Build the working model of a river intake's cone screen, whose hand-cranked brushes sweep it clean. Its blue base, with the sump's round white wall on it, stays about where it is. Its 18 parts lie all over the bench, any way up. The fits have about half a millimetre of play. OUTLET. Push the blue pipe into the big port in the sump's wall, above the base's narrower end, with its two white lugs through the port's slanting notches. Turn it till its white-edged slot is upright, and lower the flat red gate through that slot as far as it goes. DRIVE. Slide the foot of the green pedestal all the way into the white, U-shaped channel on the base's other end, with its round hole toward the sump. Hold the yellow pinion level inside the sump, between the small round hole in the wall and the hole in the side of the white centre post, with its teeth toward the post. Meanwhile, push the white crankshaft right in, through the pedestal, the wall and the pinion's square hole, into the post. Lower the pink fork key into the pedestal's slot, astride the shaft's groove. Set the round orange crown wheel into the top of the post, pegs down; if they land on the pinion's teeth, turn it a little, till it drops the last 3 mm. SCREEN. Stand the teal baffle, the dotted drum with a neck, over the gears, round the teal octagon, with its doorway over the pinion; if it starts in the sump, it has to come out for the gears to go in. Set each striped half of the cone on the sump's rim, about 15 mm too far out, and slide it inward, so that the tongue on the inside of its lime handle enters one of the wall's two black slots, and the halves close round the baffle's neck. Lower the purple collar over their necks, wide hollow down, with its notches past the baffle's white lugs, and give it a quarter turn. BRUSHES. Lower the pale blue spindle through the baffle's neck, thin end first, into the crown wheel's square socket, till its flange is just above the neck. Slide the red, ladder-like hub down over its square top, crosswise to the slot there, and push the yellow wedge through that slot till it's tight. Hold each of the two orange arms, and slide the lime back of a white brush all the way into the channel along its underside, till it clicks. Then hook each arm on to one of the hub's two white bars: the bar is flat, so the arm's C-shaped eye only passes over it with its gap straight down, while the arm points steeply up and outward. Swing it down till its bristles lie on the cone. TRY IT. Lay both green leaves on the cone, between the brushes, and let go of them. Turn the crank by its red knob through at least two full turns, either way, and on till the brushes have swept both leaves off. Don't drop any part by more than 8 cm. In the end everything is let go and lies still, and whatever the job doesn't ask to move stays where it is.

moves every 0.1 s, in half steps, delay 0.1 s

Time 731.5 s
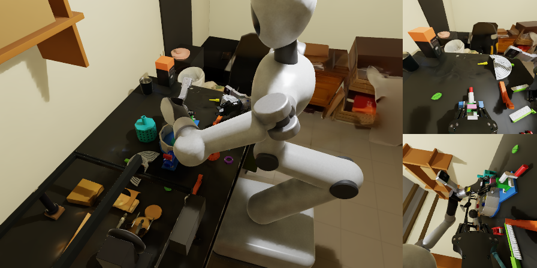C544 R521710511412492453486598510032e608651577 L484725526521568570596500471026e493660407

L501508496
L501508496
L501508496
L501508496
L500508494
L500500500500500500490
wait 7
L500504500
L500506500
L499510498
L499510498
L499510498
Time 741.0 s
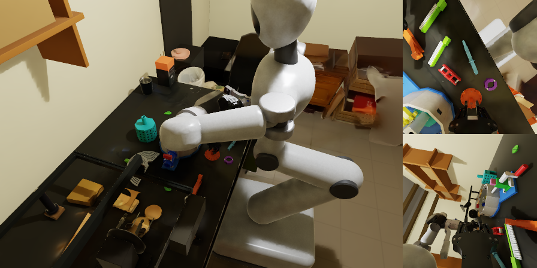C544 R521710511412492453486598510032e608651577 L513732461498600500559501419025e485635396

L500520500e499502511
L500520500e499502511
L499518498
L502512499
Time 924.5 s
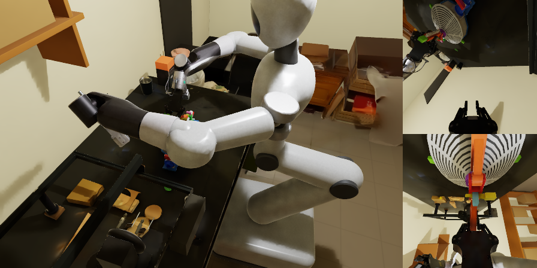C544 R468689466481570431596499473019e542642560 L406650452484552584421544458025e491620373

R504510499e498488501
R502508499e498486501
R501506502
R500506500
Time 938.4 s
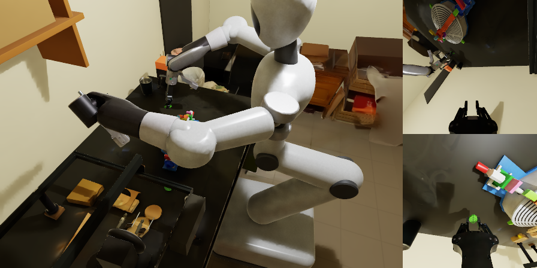C544 R454722536480597484522489403024e539628558 L406650452484552584421544458025e491620373

R506458427479476494490
R506458427477476494490e478470469
R506458429477476494490e475470466
R505460438482476495490
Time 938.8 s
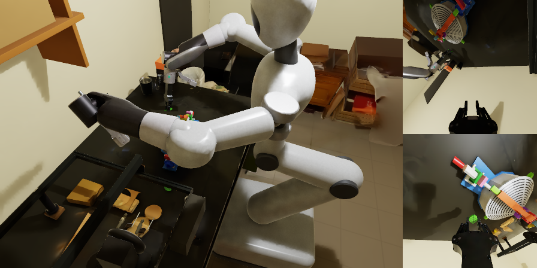C544 R457714520490593464538470412024e535624554 L406650452484552584421544458025e491620373

R505464438484478494490
R506478442486482494490
R506490448486486496490
R511520459491492498490
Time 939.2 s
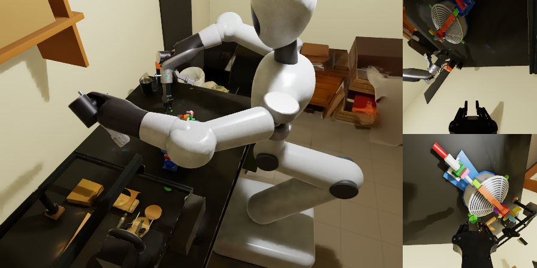C544 R459708507501588452549458423024e531622548 L406650452484552584421544458025e491620373

R515542466496496499490
R517542472
R511534482
R505516488
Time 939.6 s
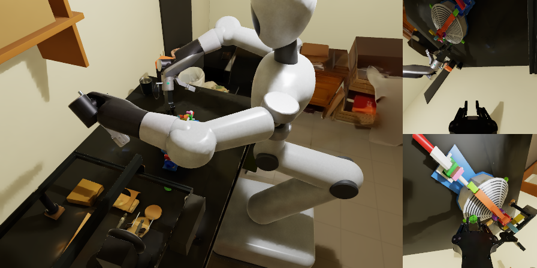C544 R461716501503586450550455426024e530626547 L406650452484552584421544458025e491620373

R502502493
R498496499
R498496499
R498496499
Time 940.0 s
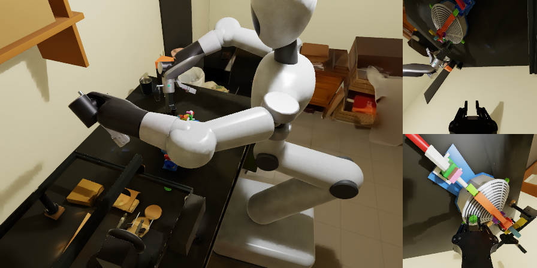C544 R462717500503586449550455426024e530627547 L406650452484552584421544458025e491620373

R498496501
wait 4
R499502498
R501506498
R501508498
R501508496
R501508496
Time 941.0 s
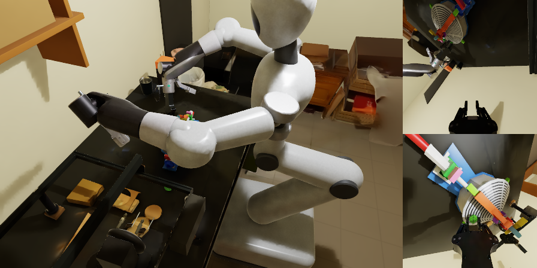C544 R462718500503586449550455426024e530627547 L406650452484552584421544458025e491620373

R501504496
hold
hold
hold
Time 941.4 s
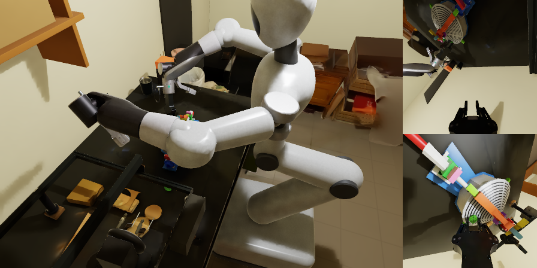C544 R462718499503586449550455426024e530628546 L406650452484552584421544458025e491620373

hold
R500500500500500500514
R500500500500500500509
R500500500500500500507
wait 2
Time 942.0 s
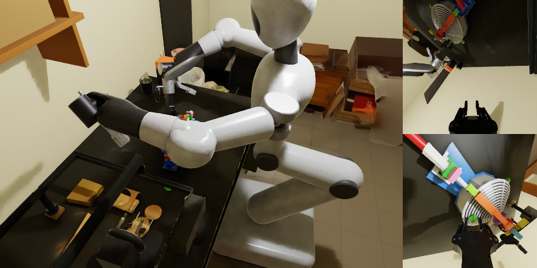C544 R462718499503586449550455426033e530628547 L406650452484552584421544458025e491620373

hold
R499482511 L511514495495498497512
R498464521 L522528489488498495512
R494446537 L541546477481496493508
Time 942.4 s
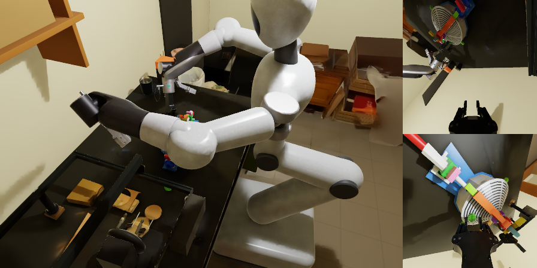C544 R462716500503586449550454427033e531627547 L407653452484555582421543456032e492620371

R494438542 L554564471472494491500
R481448527502504508500 L569578465467494489500
R465464510500508515500 L577586465465494487500
R454476485497510520500 L580592462461496487500
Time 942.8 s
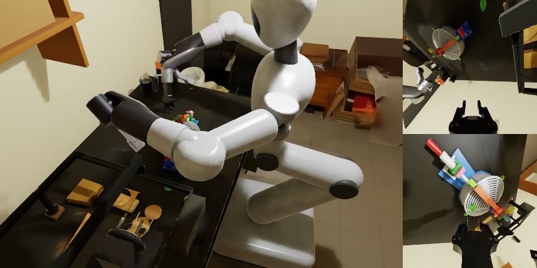C544 R459706505499586449551457425033e532621549 L419667445484572567427537443036e496621363

R442484473497512524500 L580594462459500487500
R442488465495512525500 L577590465459502487500
R442490467497512524500 L575590465458502485500e499488502
R455492474497510520500 L570586469461502487500e492470515
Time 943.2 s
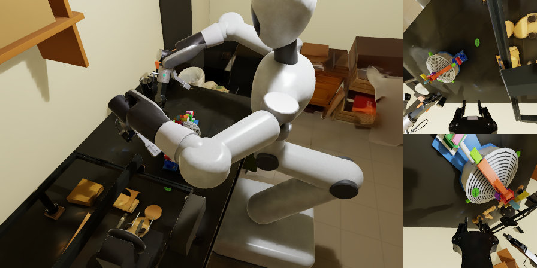C544 R447702500479583449551464422033e533622551 L434686437491590542430525432036e498622359

R468494478498506513500 L564580469459504489500
R485498490498504507500 L561584465459502487500
R497500497 L564592464459500483500
L560598457461496480500
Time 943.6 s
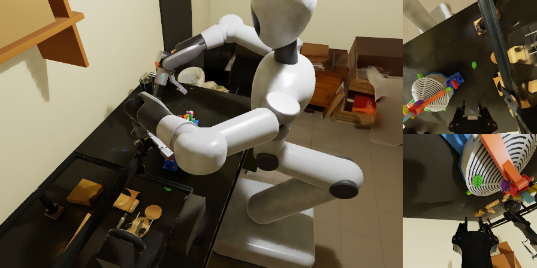C544 R441701496470580449550468420033e533624551 L448704430501599514432511427036e495618365

L555602454462492478500e468496568
L543594456469490480500e471506565
L530580460474490483500
L523560470483492486500
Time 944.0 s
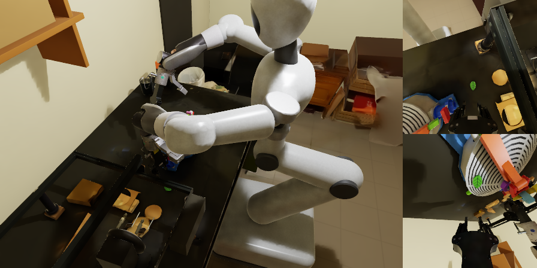C544 R441701497470580449550468420033e533624551 L458723422515598491438502422036e490618376

L517544480489494491500
L510522491494496495500
L505508496
hold
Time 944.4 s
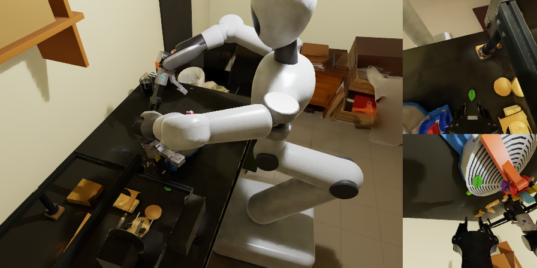C544 R441701497470580449550468420033e533624551 L460730418521597485440500420036e488621381

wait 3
L501508498499504498500
L503516495499506498500
L502520493499508498500
L502520493499508498500
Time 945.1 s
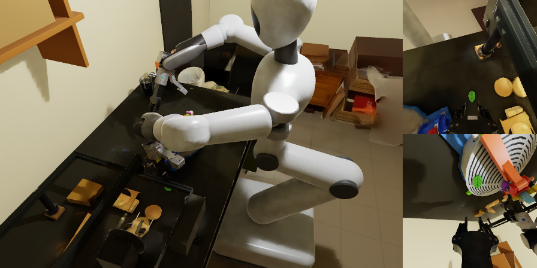C544 R441701497470580449550468420033e533624551 L461732418521596484439500421036e488623381

L502520493500506500500
L502518493500506500500
L503518495e498500509
L503520495e497498511
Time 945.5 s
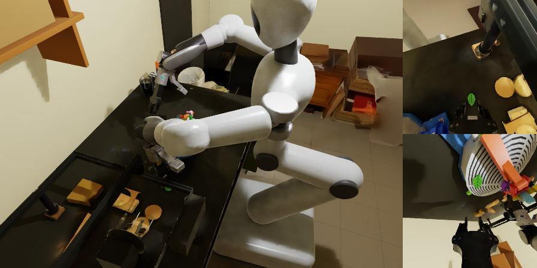C544 R441701497470580449550468420033e533624551 L462736417521596483435501424036e488626381

L500518492
L500518494
L503520495
L503520495
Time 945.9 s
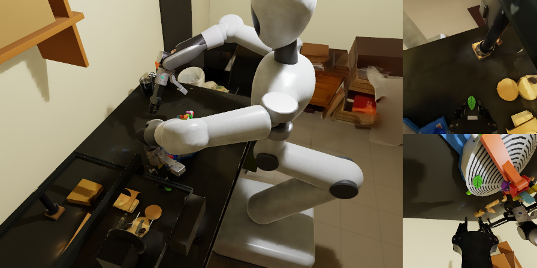C544 R441701497470580449550468420033e533624551 L462740416521596483434501425036e487627382

L501512498
L499504498
hold
hold
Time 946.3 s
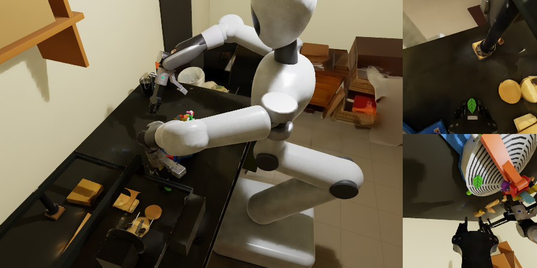C544 R441701497470580449550468420033e533624551 L463741415521596483434501425036e487628382

L498500501500500500463
L498500501500500500463
L500500500500502500476
L500500500500502500476
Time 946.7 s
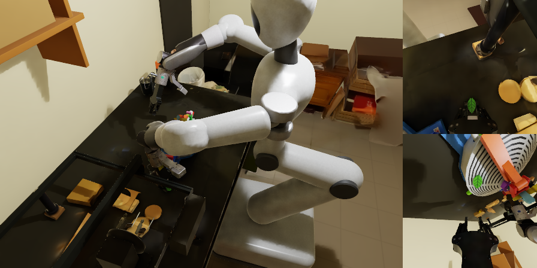C544 R441701497470580449550468420033e533624551 L462741415521596483434501425024e487628382

L502500499500500500476
hold
hold
hold
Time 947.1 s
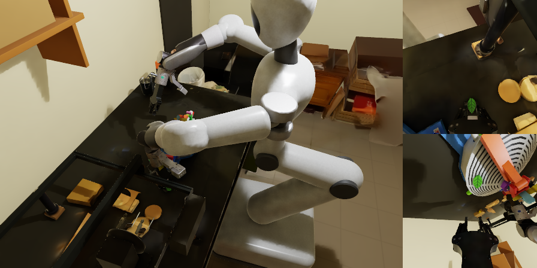C544 R441701497470580449550468420033e533624551 L462742415521596482434500425024e487628382

hold
L500482500
L500464500
L496450501
L498444501
L503440510503502503490
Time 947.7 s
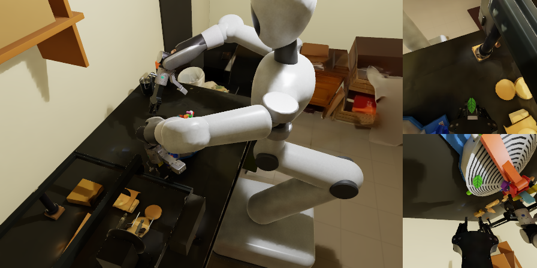C544 R441701497470580449550468420033e533624551 L463734416521596483434501425024e488623381

L508438521504504505490
L519446544509506510490
L528456565515510514490
L543458583517514516490
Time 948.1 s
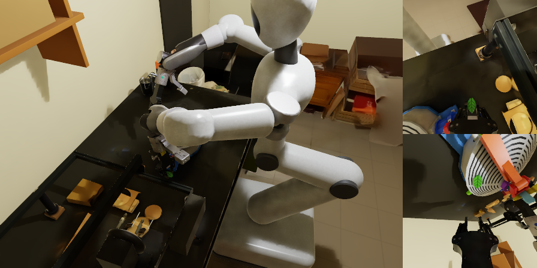C544 R441701497470580449550468420033e533624551 L466723423516598487432501427024e490614378

L552456597520516519490e510484485
L557454606523518520490e507494488
L561454607524516518490
L556456598520516517490
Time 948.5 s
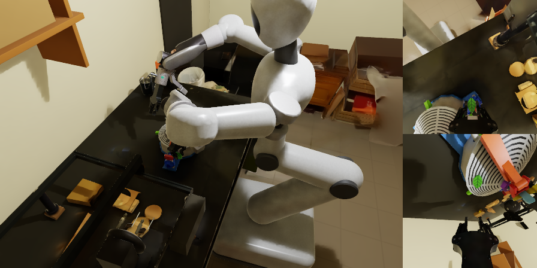C544 R441701497470580449550468420033e533624551 L476715443501600501424501435024e491610376

L551460593518516518490
L539476576514512512490e489514520
L529490562511510509490e487526519
L515522550507506504490
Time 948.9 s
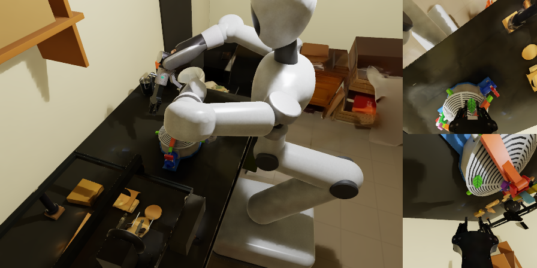C544 R441701497470580449550468420033e533624551 L485708460491599513419500441024e490609381

L500544542504504505490
L492546529
L493540519
L494522508
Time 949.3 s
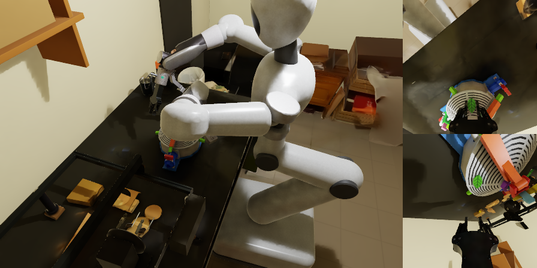C544 R441701497470580449550468420033e533624551 L485715467488598516418500443024e487615386

L499508502e498514499
hold
hold
L496500501
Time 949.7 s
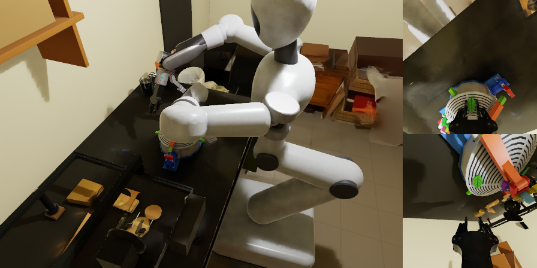C544 R441701497470580449550468420033e533624551 L485717468489598516418500443024e487617387

L496500499
hold
hold
hold
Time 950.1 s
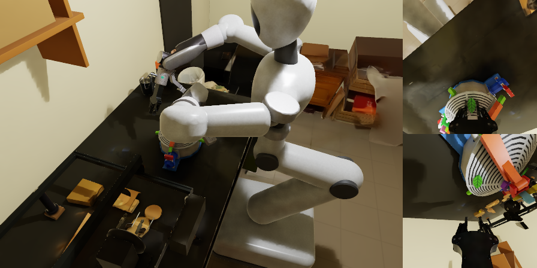C544 R441701497470580449550468420033e533624551 L484717468488598516418500443024e487617387

hold
L499502502
L499504502
L499506504501502498490
L499506504
L499506502
L501506502
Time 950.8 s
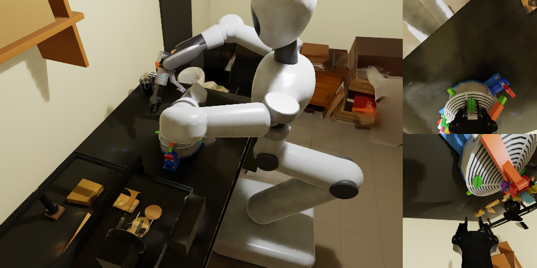C544 R441701497470580449550468420033e533624551 L484718468489598517417500444024e487618387

L501504504
hold
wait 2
L501500502500500500514
L500500500500500500508
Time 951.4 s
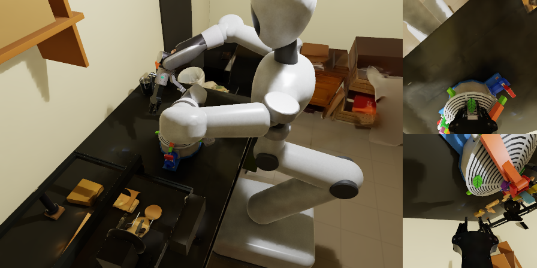C544 R441701497470580449550468420033e533624551 L483719468489598517417500444025e487619388

L500500500500500500506
hold
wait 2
R506504507501504498500 L503482497
R515510514500510494500 L505464494
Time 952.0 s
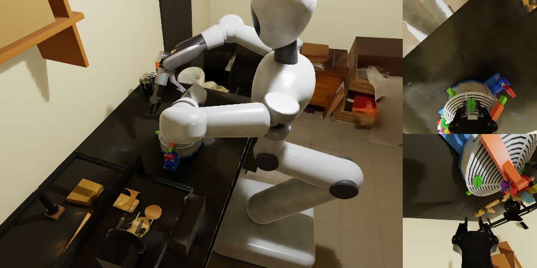C544 R441701497470581449550468419033e534624552 L484718468489598516417500444032e487618387

R526516524499520490500 L503440491
R534520532499526488500 L501426489
R545524539498530486500 L484430494506494498500e514482462
R549528546499534484500 L470440498510490497500e511496461
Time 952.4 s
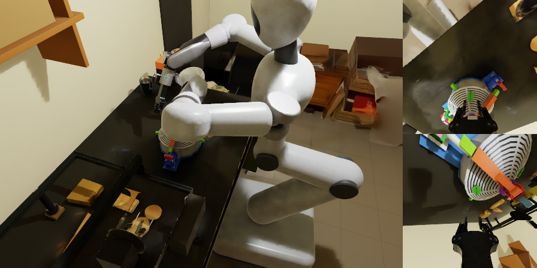C544 R447705502468583454533464413033e538625557 L484707467489598517418501443032e489612383

R554528549498538480500 L451454502513482496500
R556526548494540479500 L433460507515478495500
R555518546492542479500e552516543 L409472510519472494500
R553514545492544479500e554516540 L393482511523468493500
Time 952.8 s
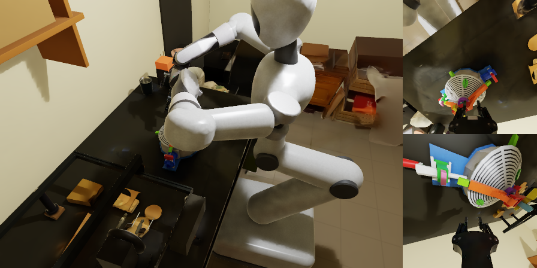C544 R457710512468586461501459409033e547626566 L473698468490596525426509434032e491613377

R548504536486544481500 L384496509525464493500e497554482
R548500534484544482500 L382504510525464493500e495560489
R545494533485544484500 L390518508524466491500
R542490529485544484500 L392524509525466493500
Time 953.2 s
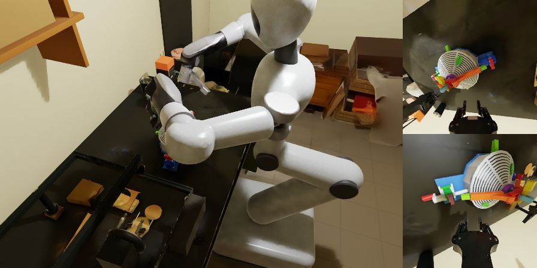C544 R467711519468587463466453419033e558628573 L449696470486591539444526421032e490621375

R540488528485544484500 L411532510519472494500
R537490527485542484500e552512522 L429538506515478494500
R535496527487544483500e547516517 L452530506511486495500e494540516
R535502525488544481500 L467524501508490498500e497534511
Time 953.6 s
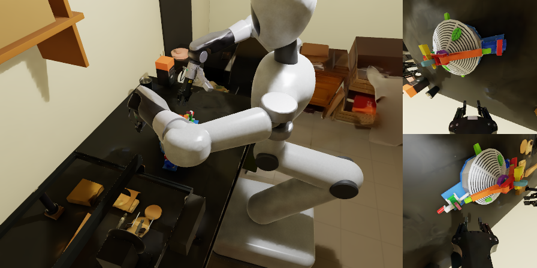C544 R475709525466587464436451441033e567629577 L431702472482586549461539417032e489628378

R532510524489542478500 L487514504504494499500
R526514526491544478500 L496506501
R523524527497542476500
R520532525498540473500
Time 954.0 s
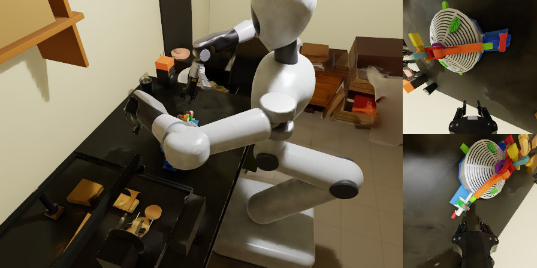C544 R481711530470590469413460470033e572630579 L428704472481585550464541416032e488631379

R518540524500540471500
R516548526502540470500e479524492
R514550525502538470500e474528491
R513550521500538471500
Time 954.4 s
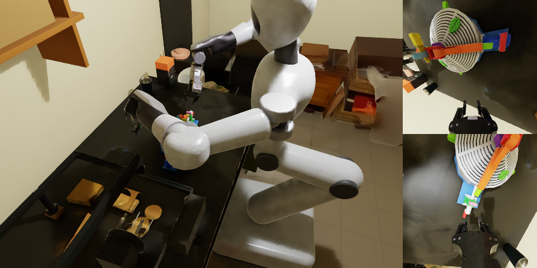C544 R485719536481595477402480498033e569632578 L428704472481584550464541416032e488631379

R508542521501534475500
R507536517500528479500
R506528513500520485500
R505522509501514489500
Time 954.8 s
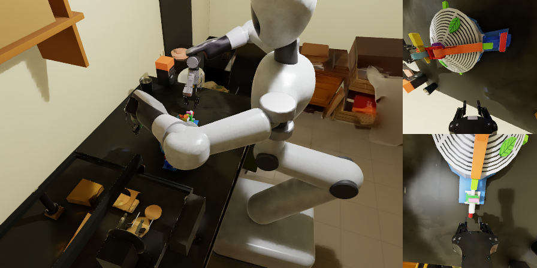C544 R487727540492598479402497521033e564636576 L428704472481585550464541416032e488631379

R501510504501506496500
R500504500
hold
hold
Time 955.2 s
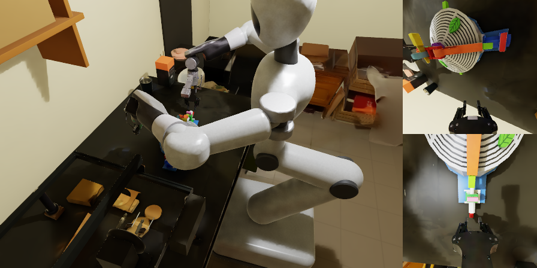C544 R488729541494598480403500525033e563637575 L428704472481585550464541416032e488631379

R502510499
R502516499
R503520497
R501520498
R501520498
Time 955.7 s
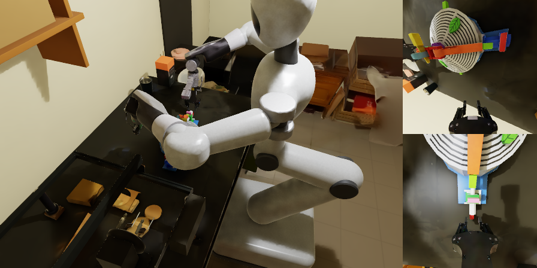C544 R488731541494598480403499525033e563638575 L428704472481585550464541416032e488631379

R501520498
R499520496
R499520496
R499520496
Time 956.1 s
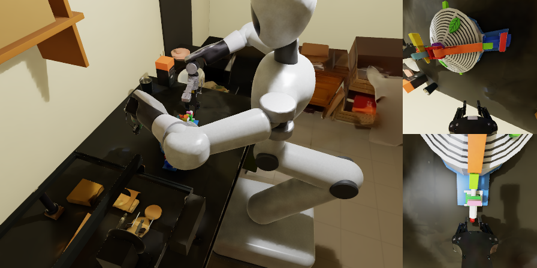C544 R488736540494598480403499525033e562639574 L428704472481585550464541416032e488631379

R501520496
R501520496
R499520496
R499512498
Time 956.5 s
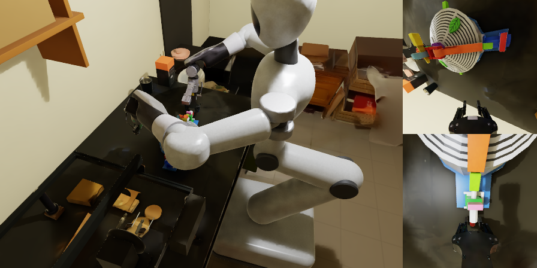C544 R488739539494598480403499525033e560641573 L428704472481585550464541416032e488631379

R499506498
hold
hold
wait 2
R500500500501500498480
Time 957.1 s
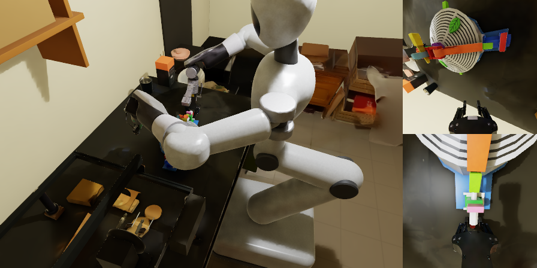C544 R488741539494598480403500525033e560642573 L428704472481585550464541416032e488631379

R500500500501500498480
R500498500500500500487
hold
hold
